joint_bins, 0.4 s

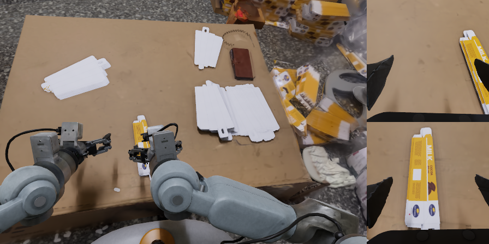R joints -43 65 -34 117 75 -29 79, 395 -5 124, 63 8 -77, 12 -99 0, 92. L joints 44 -29 30 -116 -79 6 -35, 441 166 111, 69 -26 -68, -17 -97 20, 91. Camera 121 35 804, 44 -19 -88, -13 -98 15

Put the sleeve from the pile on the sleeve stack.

128 127 129 129 128 128 128 255 128 128 128 128 128 128 128 255
